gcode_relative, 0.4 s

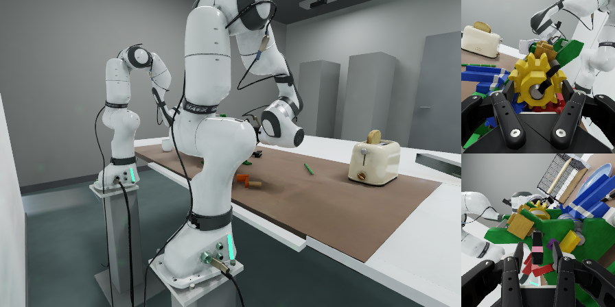R 401 -73 191, 4 100 -1, 55 -3 -84, 42. L 406 165 192, -3 -100 0, -95 3 32, 69. Camera -346 -914 327, 62 75 -22, 77 -64 0

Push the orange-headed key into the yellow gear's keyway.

T1 G91 G1 X-0.3 Y-0.1 Z-0.2
T2 G91 G1 X0.1 Y0.2 Z-0.4 A0.0 B0.0 C0.0 S69.2
